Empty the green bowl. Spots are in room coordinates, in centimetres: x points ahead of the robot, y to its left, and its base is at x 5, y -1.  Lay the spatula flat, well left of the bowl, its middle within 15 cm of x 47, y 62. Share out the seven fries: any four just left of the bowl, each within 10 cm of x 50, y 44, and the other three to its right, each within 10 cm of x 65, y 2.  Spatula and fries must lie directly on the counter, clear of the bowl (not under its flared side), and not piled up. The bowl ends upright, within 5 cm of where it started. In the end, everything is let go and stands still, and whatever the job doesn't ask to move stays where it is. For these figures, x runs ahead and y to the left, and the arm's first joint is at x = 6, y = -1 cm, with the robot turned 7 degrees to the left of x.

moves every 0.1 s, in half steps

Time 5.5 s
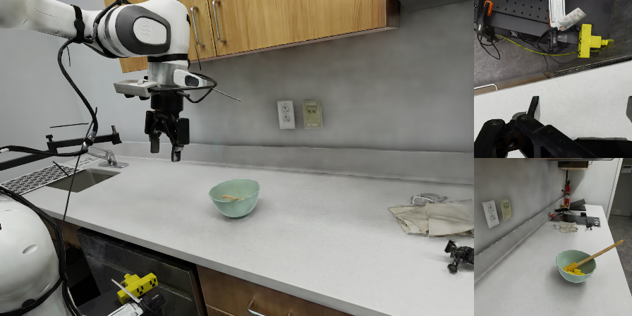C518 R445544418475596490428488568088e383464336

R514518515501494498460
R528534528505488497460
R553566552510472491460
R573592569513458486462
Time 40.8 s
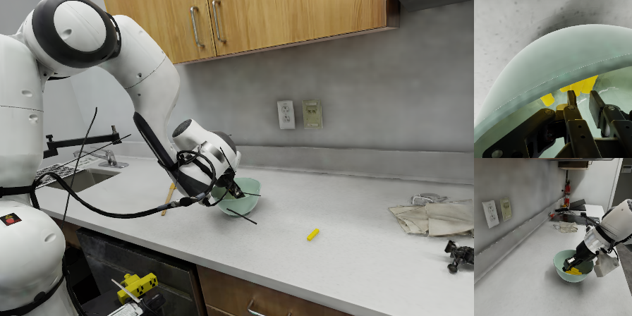C518 R485603472534586539457477588019e425474381

R446354415
R451350410495500491500
R463388419495500491500
R476426434496500493500
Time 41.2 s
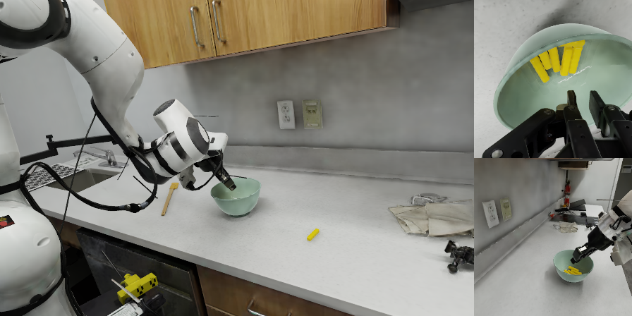C518 R478588466534586539457477588019e414465367

R490456449497500495500
R500472463
R505474472
R508472477
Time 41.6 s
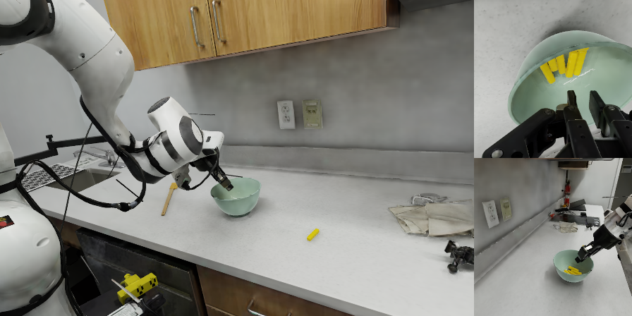C518 R477586463534586538458478588019e411464363

R505472482
R503474487
R500482492
R499490496
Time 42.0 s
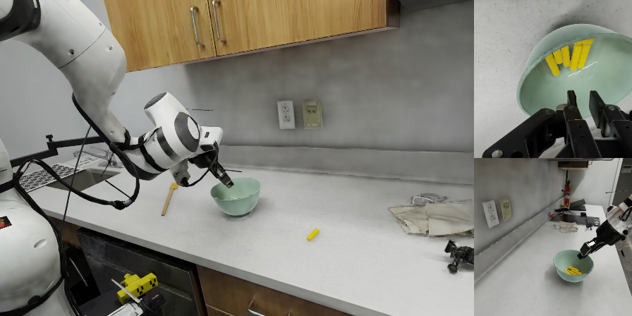C518 R478583461536585537457480588019e409463360

hold
R501504502
R501506504
R502506506
R503504505
R503504505
R503504505
R503504505
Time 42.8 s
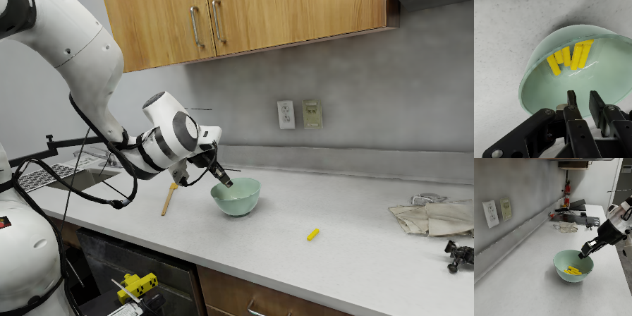C518 R477583460536585537457480588019e408463359

R503504505
R503502505
R503500505
R503498505
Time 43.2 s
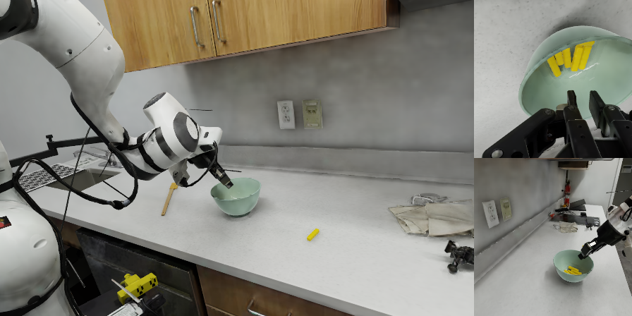C518 R477583460536586537457480588019e409463360

R502498506
R501498504
hold
hold
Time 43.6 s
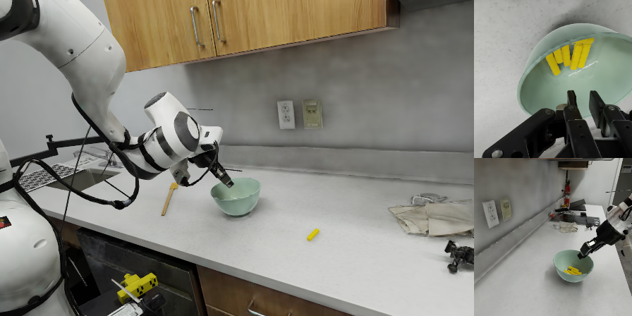C518 R478583461536585537457480588019e409463360

hold
hold
R500506506498500507512
R498512509497498511512
R498520515493496519510
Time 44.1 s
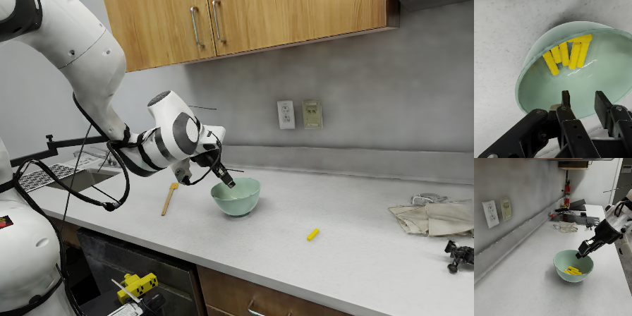C518 R478583462533587537458478588031e409463361

R493524512491494519500
R493526512486494526500
R494526516486492533500
R495526520483492538500
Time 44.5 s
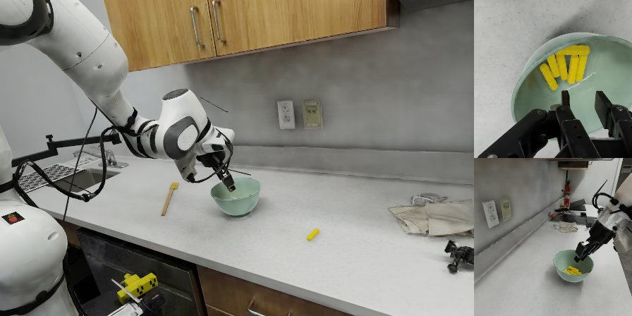C518 R478587463521592533461477589031e410464365

R499526525484490542500
R499528527484490542500
R501530527485490543500
R503536526485492543500
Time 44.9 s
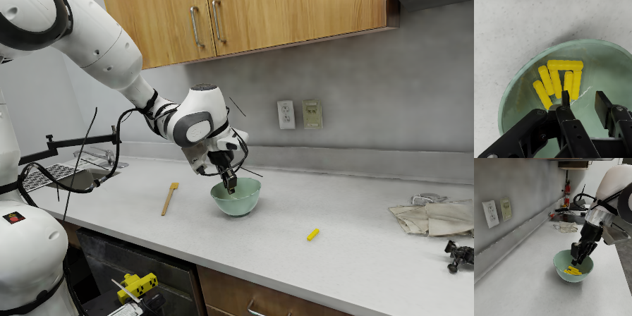C518 R476591466500596527463475589031e414466371

R504540524485492543500
R506550521488494532500
R505556519493496521500
R502554516495498512500
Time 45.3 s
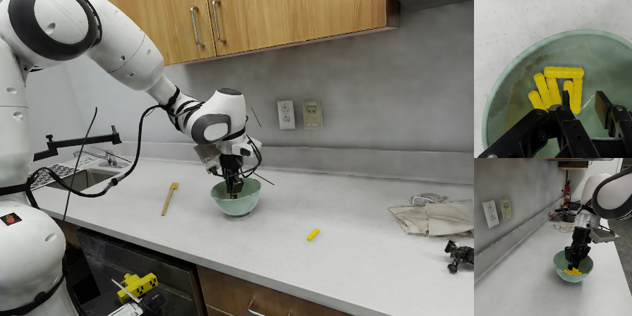C518 R477598468485596522465474590031e420471379

R494546510498498507500
R496526507
R498508507
R500498506
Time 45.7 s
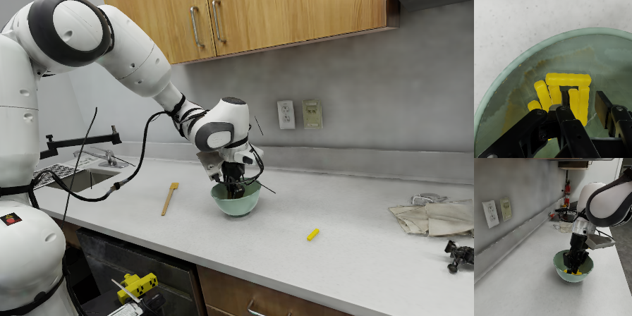C518 R477603469483596521465474590031e423473382

R501494504
R499494502
R499496502
R498496501
hold
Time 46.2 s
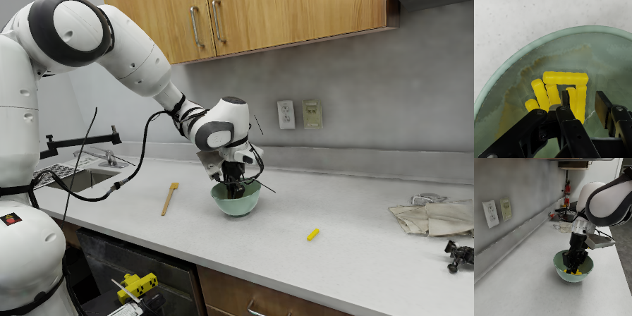C518 R477603470483596521465474590031e423473382

hold
hold
hold
hold
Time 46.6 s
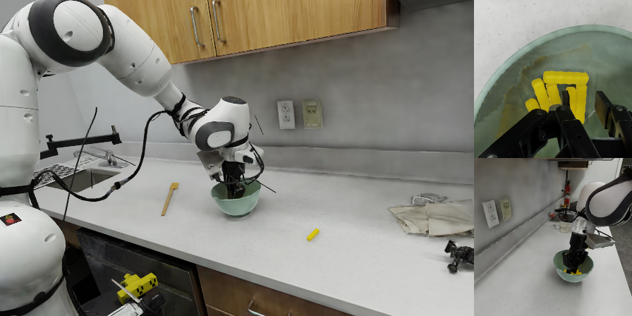C518 R477603470483596521465474590031e423473382

hold
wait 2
R507486494498498492488
R514474490496498485488
R522472488494496469490
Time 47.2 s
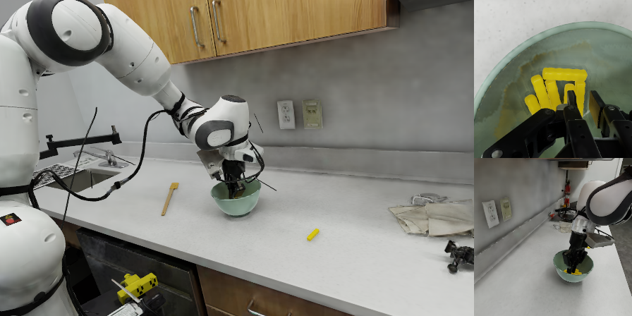C518 R477602470484596522464474589019e423473382

R522474484490496457500
R518480481488498449500
R509486481488498447500
R509488481488498447500
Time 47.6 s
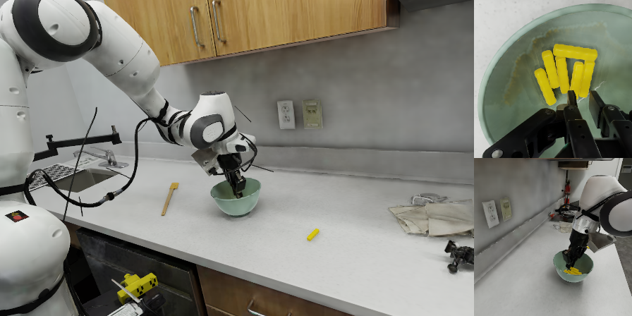C518 R483598469508598516456489589019e418471380

R509490481488496449500
R514490482490496449500
R514490484490496449500
R515494486490496449500
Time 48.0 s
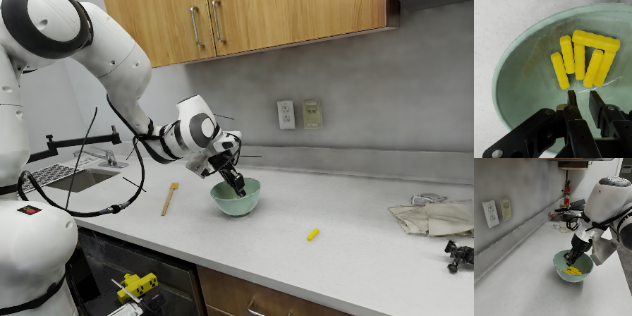C518 R486597467533594510452507588019e415470380

R515496488490496449500
R517506493492498456500
R519518495494498462500
R522528496495500474500
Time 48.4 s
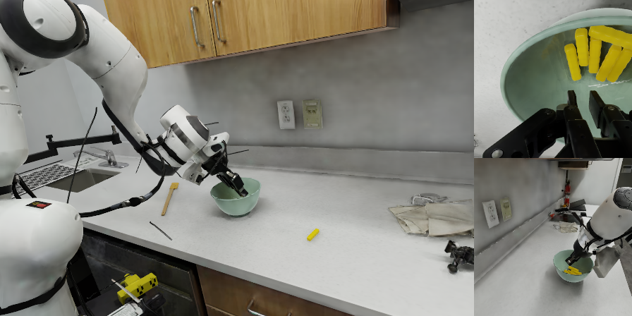C518 R488597466551586508453520586019e413470382

R521534501495500483500
R518526504497500490500
R515514508500500492500
R511506511500500492500
